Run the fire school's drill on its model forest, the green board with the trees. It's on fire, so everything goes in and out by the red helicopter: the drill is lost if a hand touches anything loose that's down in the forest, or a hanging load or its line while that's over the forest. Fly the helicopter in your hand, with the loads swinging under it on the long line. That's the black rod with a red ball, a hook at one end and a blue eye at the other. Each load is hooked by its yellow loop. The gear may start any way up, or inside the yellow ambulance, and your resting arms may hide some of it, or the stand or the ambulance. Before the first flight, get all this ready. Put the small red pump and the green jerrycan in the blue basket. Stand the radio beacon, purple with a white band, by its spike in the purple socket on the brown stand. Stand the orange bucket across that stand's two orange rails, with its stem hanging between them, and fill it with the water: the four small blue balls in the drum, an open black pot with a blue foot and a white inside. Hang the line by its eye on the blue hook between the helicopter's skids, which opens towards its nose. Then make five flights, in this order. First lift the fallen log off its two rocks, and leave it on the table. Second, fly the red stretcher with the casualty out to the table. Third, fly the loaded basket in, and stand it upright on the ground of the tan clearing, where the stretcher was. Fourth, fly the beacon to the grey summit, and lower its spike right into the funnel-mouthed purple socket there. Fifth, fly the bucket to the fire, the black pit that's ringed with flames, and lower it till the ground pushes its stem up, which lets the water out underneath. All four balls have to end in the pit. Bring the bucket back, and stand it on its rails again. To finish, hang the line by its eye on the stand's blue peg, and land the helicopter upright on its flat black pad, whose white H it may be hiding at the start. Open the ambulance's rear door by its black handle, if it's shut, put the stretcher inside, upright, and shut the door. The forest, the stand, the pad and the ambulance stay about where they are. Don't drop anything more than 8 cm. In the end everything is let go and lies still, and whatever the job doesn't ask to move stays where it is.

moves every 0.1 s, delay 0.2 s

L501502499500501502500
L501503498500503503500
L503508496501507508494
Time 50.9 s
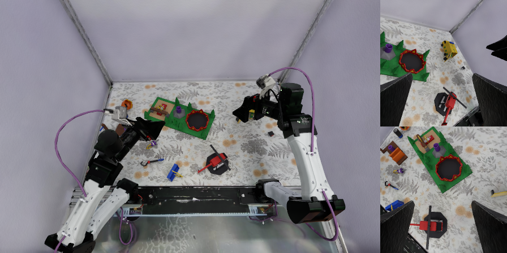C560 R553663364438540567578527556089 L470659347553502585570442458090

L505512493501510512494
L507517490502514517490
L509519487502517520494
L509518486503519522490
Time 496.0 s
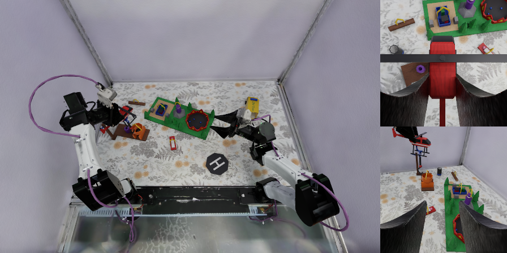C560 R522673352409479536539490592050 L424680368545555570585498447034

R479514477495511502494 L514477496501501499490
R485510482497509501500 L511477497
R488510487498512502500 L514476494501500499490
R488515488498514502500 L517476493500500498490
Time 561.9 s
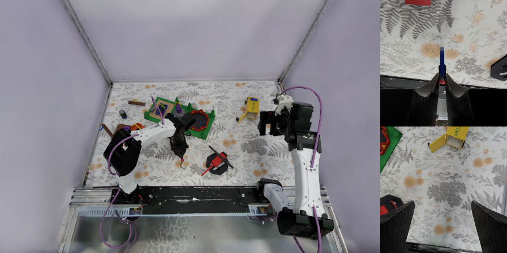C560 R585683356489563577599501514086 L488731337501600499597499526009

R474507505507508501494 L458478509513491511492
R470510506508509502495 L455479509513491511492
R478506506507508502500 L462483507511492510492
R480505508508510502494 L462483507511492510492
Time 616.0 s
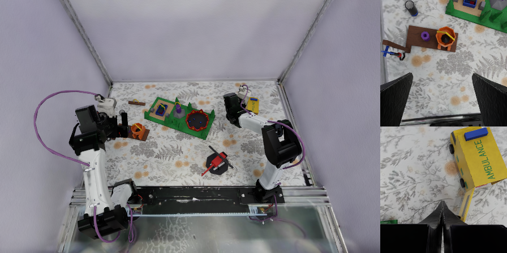C560 R568721405540550577588502453000 L423683353507565576600500490089

R500498499
R500498499
hold
hold
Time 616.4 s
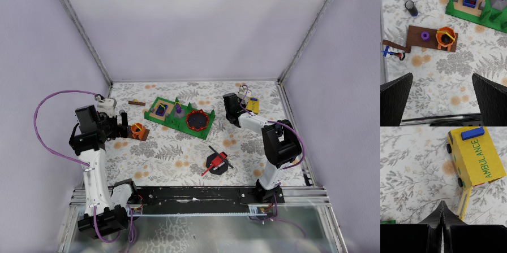C560 R569721404542550576587500452000 L423683353507565576600500490089

R499502500
R499505500
R499511500
R499516500
R499515500
R500516499
R500515497
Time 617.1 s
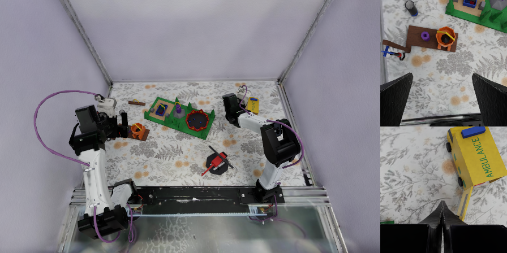C560 R569722405542550575587500451000 L423683353507565576600500490089

R501517496
R501518495
R501519496
R501518496
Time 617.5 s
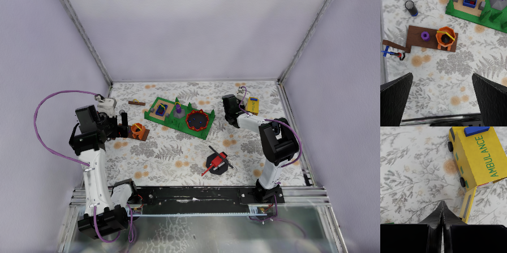C560 R568724405542550576587501451000 L423683353507565576600500490089

R501516496
R501513495
R501510495
R501509494
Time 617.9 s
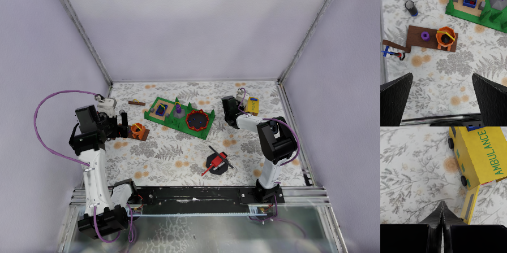C560 R568727406542550576587500451000 L423683353507565576600500490089

R502510494
R502508495
R501505497
R501505497
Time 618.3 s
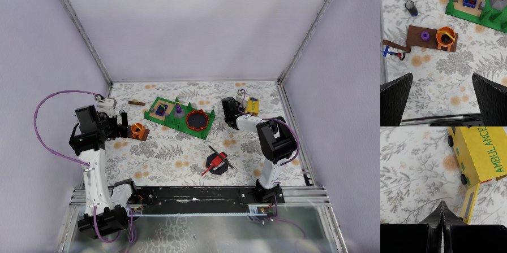C560 R568728405542550576587500451000 L423683353507565576600500490089

R501505497
R501505497
R501505497
R501505497
R501505497
R501505497
R501504497
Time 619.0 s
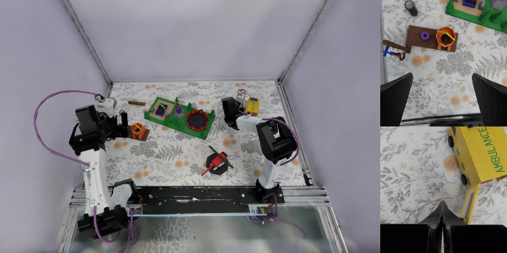C560 R568729405542550576587501451000 L423683353507565576600500490089

R500502499
R500501500
hold
R501501498
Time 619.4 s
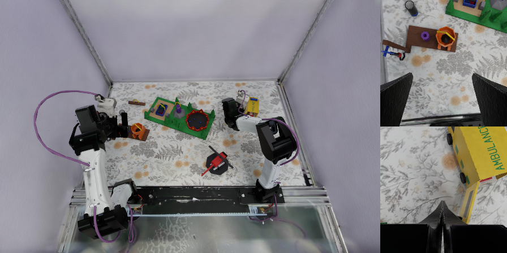C560 R569729404542550576587500451000 L423683353507565576600500490089

R502501497
R504501494
R505499493
R506497493
R506493495
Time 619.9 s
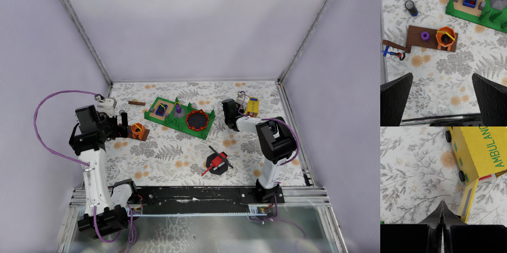C560 R569732403542551575587499451000 L423683353507565576600500490089

R507491495
R507487495503499500500
R507486495503499501500
R506486496503499501500
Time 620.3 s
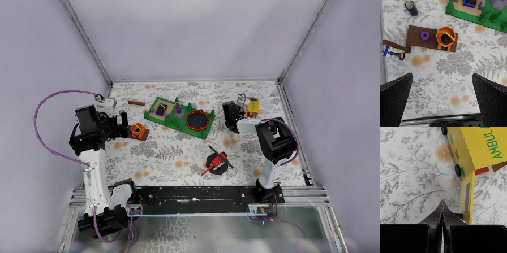C560 R570733400543551575587498451000 L423683353507565576600500490089

R506486497503499501500
R507487496
R509488495
R509488496
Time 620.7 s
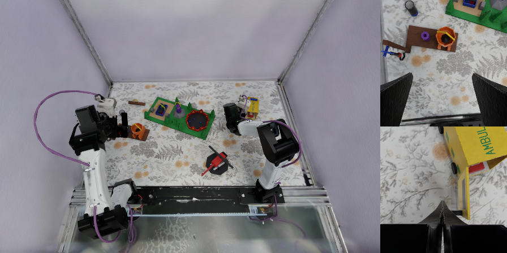C560 R571733398542551575587499451000 L423683353507565576600500490089

R510488497
R510488497
R510488497
R509488497
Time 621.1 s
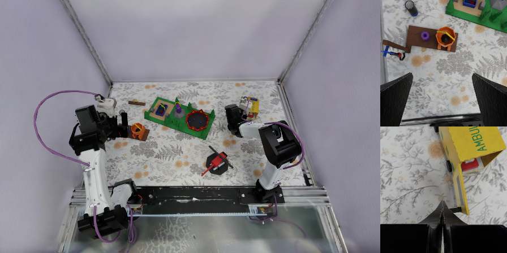C560 R573733396543550575587499451000 L423683353507565576600500490089

R509489498
R510490498
R510490497
R509490498
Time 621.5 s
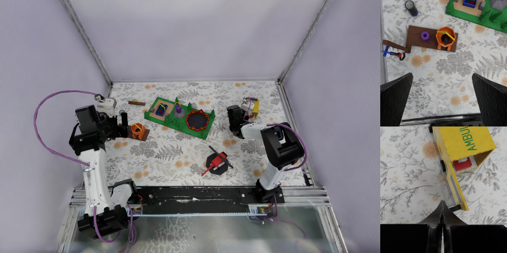C560 R575732395543550575587499450000 L423683353507565576600500490089

R509490499501497501500
R509491499501497501500
R510491499
R509491499
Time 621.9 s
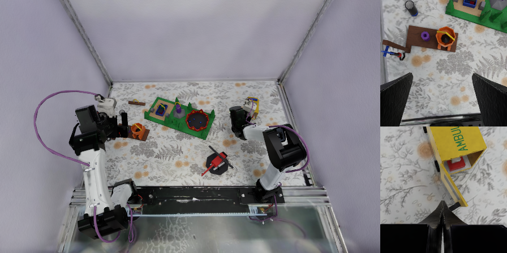C560 R578732393543550575587499450000 L423683353507565576600500490089

R509491500501497500500
R510491501501497500500
R511491501501497501500
R510491501502497501500
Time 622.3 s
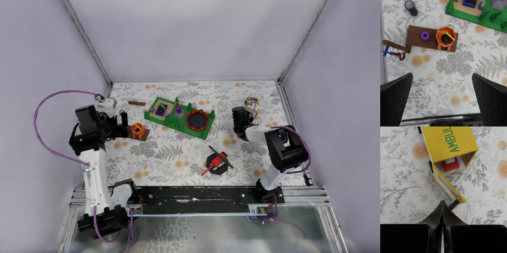C560 R580732392544550575587499450000 L423683353507565576600500490089

R509490502502497501500
R509490502502497501500
R509491503501497501500
R510491503501497501500
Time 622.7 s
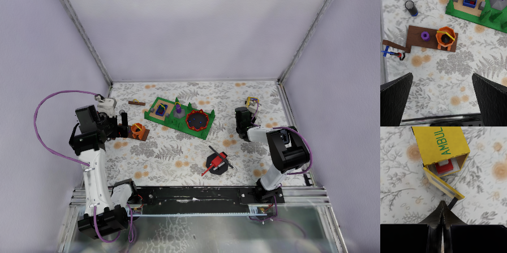C560 R583732392544550575587499450000 L423683353507565576600500490089

R509491504501497501500
R509491504502497500500
R509491505502497500500
R509491505502497500500
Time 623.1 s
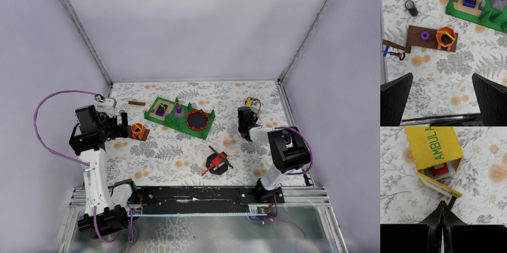C560 R586732392544550575586499450000 L423683353507565576600500490089

R509491506501497501500
R509491506501497501500
R510491507501497501500
R509491507501497500500
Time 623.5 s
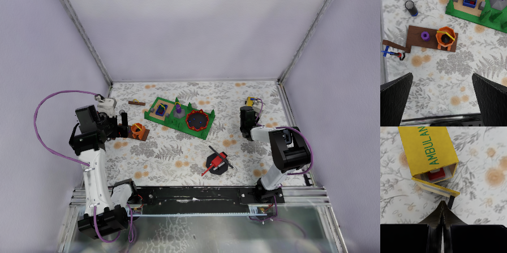C560 R588732393544550575586499450000 L423683353507565576600500490089

R508491509502497500500
R508491510502497500500
R508491512502497500500
R508492512501497500500
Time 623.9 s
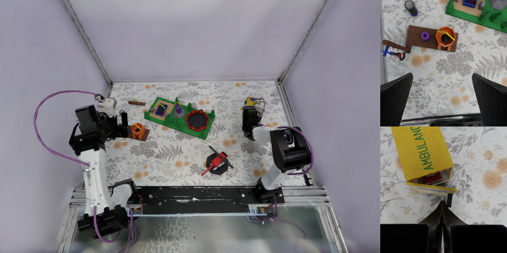C560 R590732394544550575587500450000 L423683353507565576600500490089

R508492513501497500500
R507492515501497500500
R508491517501497500500
R507490519502497500500
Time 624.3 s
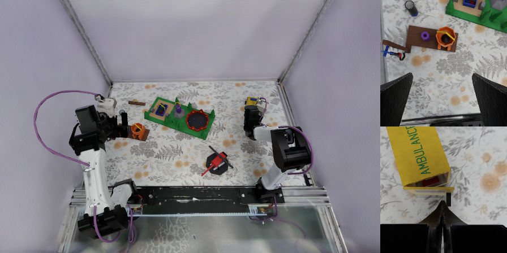C560 R592732394543551575587500450000 L423683353507565576600500490089

R506489520502497500500
R505489519502497500500
R504488518503497500500
R503488517503497500500
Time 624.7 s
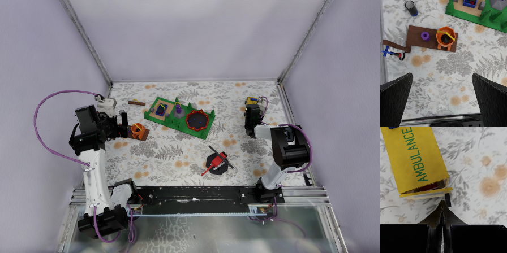C560 R594733397544551574587499450000 L423683353507565576600500490089

R503488515503497500500
R502487515503497501500
R502487514503497501500
R502486514503498501500
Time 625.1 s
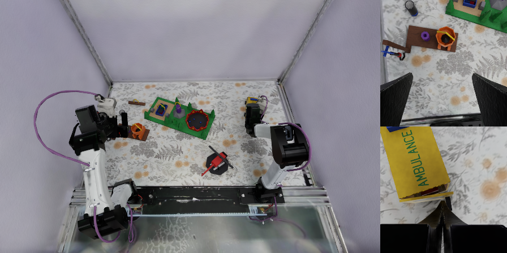C560 R594733397543551574587498450000 L423683353507565576600500490089

R502487513503498500500
R502487512503498500500
R502489511503498500500
R502489511503498500500
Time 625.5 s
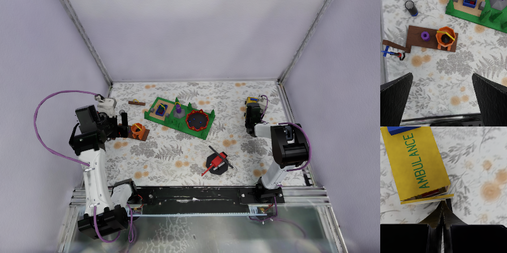C560 R594733398543551574587499450000 L423683353507565576600500490089

R502489511503498500500
R502489511503498500500
R502489511503498500500
R501489511503498501500
R500491509502498501500
R499494506
R498496504
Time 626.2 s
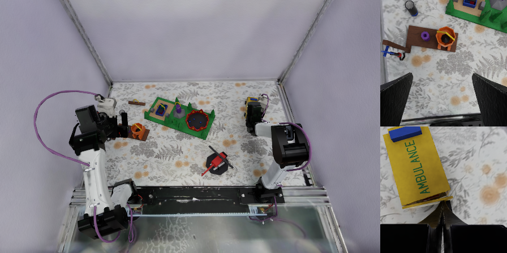C560 R595731400543550575587500451000 L423683353507565576600500490089

R498497503
R498498502
R499498502
R499498502
R499498502
R499498502
R498498502
R499499501
hold
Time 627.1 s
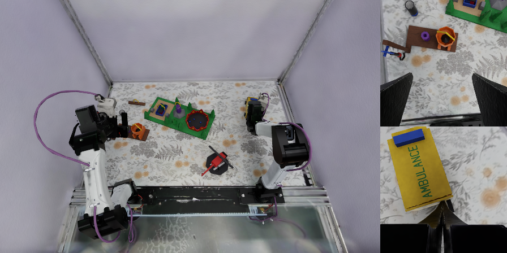C560 R595730401542549576587500451000 L423683353507565576600500490089

hold
R498498498
R498497496
R496492490
R494487484
R492477477500499500514
R491472471499498500506
R492470461496495500518
R491472454493491500510
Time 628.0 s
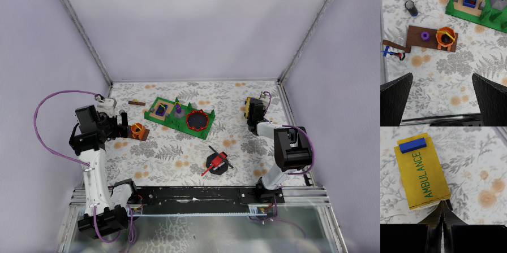C560 R595722399542546578588502452010 L423683353507565576600500490089

R492473444489485500540
R493473438486479499533
R493475434483475499540
R496478432481473499530
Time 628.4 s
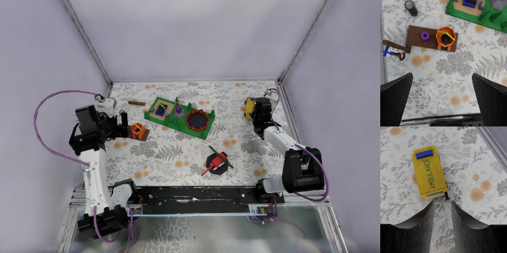C560 R592704389532544584592505462048 L423683353507565576600500490089

R493477434480471499534
R489472437481469500519
R486473441483470500509
R485478443483471501500
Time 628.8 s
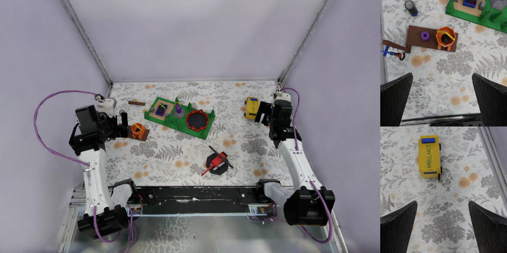C560 R595689373516551585598500481088 L423683353507565576600500490089

R483491453484475502500
R483499462485480502500
R483508474488485503500
R485511482491489503500
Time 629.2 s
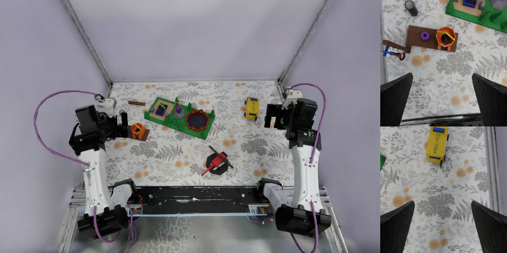C560 R595679361501557582600498501088 L423683353507565576600500490089

R490511489494493503500
R492508492496496502500
R494506494497497502500
R494506495497498502500
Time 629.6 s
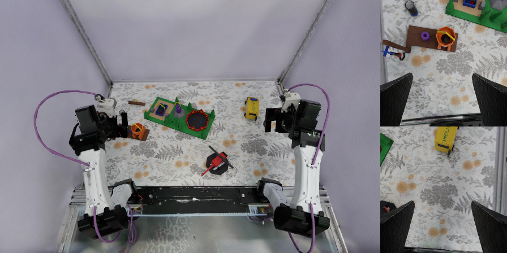C560 R592680358494562579600499508088 L423683353507565576600500490089

R494506495497498502500
R495505495497498502500
R495505495497498502500
R495505496498498502500
R495505496498498502500
R495505496498498502500
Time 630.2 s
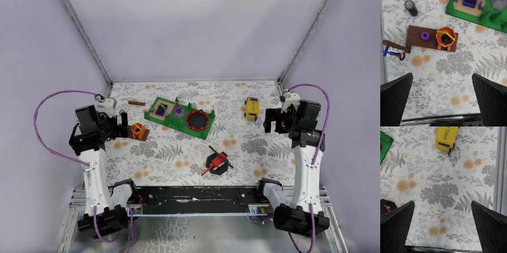C560 R592680358494562578600499509088 L423683353507565576600500490089

R495505496498498502500
R495505496498498502500
R495505496498498502500
R496505496
R497504497
R498504497
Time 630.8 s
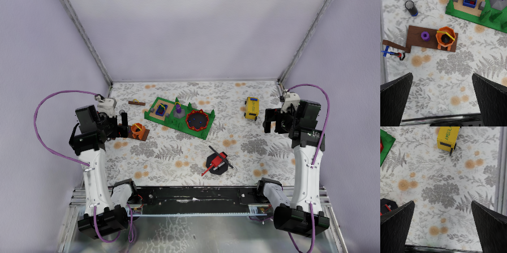C560 R591680357492562578599500510088 L423683353507565576600500490089

R499503498
R499503498
R499503498
R500503498
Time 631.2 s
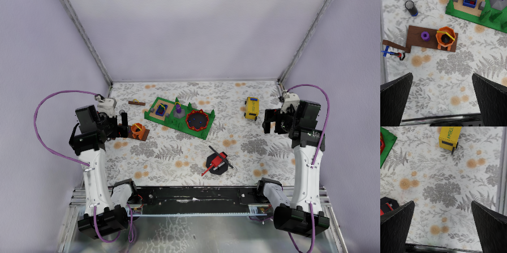C560 R591681357492563577599500511088 L423683353507565576600500490089

R500503498
R500503498
R499503498
R499503498
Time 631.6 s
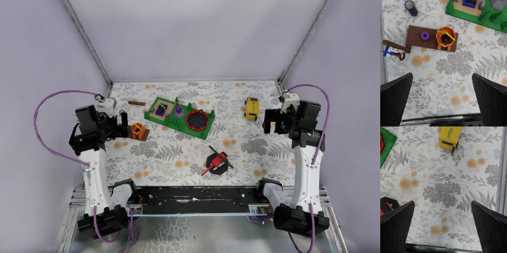C560 R591681357492563577599500511088 L423683353507565576600500490089

R499503499
R499503499
R499503499
R499503499
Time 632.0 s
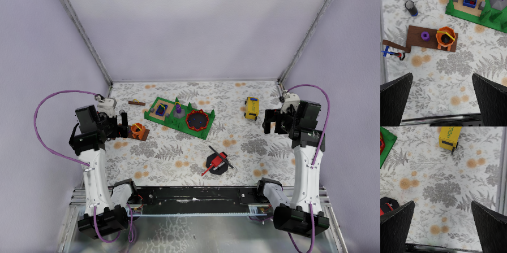C560 R591681357491563577599500511088 L423683353507565576600500490089

R499503499
R499503499
R499503499
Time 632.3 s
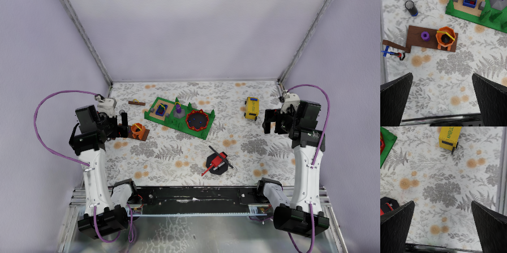C560 R591681357491563577599500511088 L423683353507565576600500490089

R500503499
R500503499
R500503499
done
